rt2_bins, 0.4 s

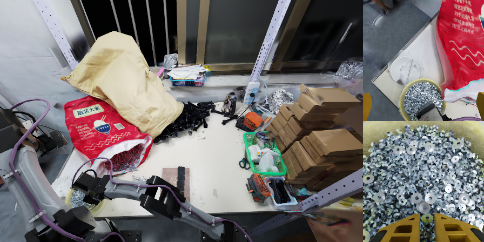R 183 375 50, 17 59 -79, 96 -28 0, 9. L 235 443 354, 46 41 -79, 67 -74 0, 93. Camera -91 -50 827, 69 -1 -72, -3 -100 -1

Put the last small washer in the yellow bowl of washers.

0 128 128 128 128 128 128 249 128 128 128 128 128 128 0
